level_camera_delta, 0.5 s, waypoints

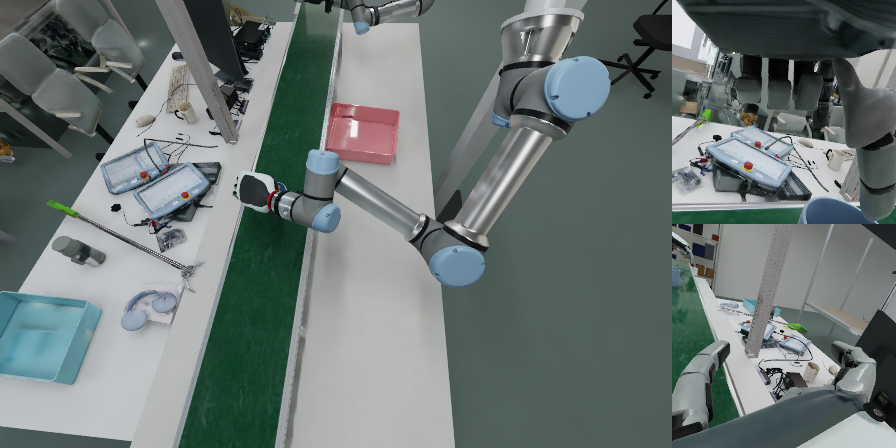R -228 700 1651, -58 3 -81, -78 -29 55, 99, tips 21 77 195, 20 190 193, 5 133 125, -17 130 124, -39 129 119. L -254 759 539, -2 84 54, -95 -17 24, 99, tips -29 70 199, -31 183 197, -13 128 130, 9 128 128, 30 129 121. Camera 1105, 0 89 45, 100 0 0

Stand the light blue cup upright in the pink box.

L535516508434536509500
